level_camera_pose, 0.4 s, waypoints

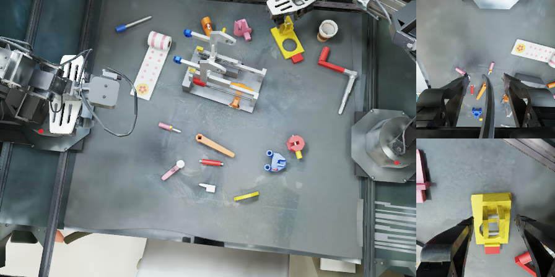R 235 866 510, -1 100 0, 92 1 40, 51. L -243 677 191, 22 97 -1, 8 -1 100, 49. Camera 919, 1 98 19, 100 -1 0
R559716378499600500592501540051 L439669298522597499508499600049

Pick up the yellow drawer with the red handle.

R559718376501600498592500540052 L440669298522597499508500600049
